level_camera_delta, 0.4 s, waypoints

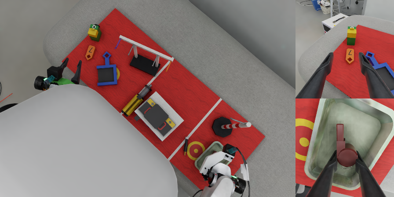R 216 770 -95, 12 97 23, 91 -1 -41, 24. L -234 681 220, 21 26 94, 98 0 -22, 40. Camera 795, 0 99 15, 100 0 0

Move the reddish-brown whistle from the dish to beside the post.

R494468504500497500476 L500500500500500500501
